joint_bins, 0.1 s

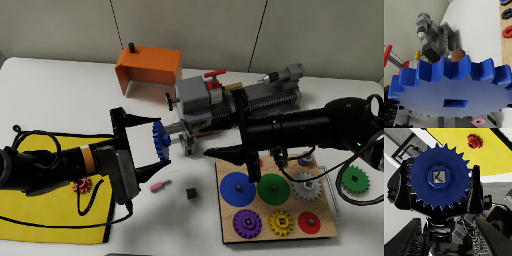R joints 10 87 -48 74 66 15, 259 -69 237, 5 90 -44, -74 -26 -62, 37. L joints -29 96 -25 38 -55 23, 276 28 188, 47 -84 -26, -79 -27 -56, 81. Camera 6 -54 708, 51 3 -86, 6 -100 0

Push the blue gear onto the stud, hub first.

128 128 128 128 128 128 98 134 140 129 115 123 151 103
